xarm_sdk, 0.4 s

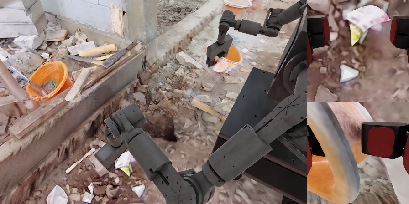R 472 -658 90, 10 -47 -88, 51 78 -36, 1. L 549 436 130, 23 -25 -94, -25 -95 20, 106. Camera 135 823 1058, 37 -61 -70, -84 -54 2
right.set_servo_cartesian([471.8, -657.6, 89.8, -157.5, 18.4, 154.3])
right.set_gripper_position(10)
left.set_servo_cartesian([549.0, 436.1, 129.9, 168.2, -16.3, -11.3])
left.set_gripper_position(850)

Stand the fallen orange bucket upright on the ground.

right.set_servo_cartesian([470.6, -658.0, 86.4, -157.2, 18.1, 153.7])
right.set_gripper_position(0)
left.set_servo_cartesian([549.0, 436.0, 129.9, 168.2, -16.3, -11.3])
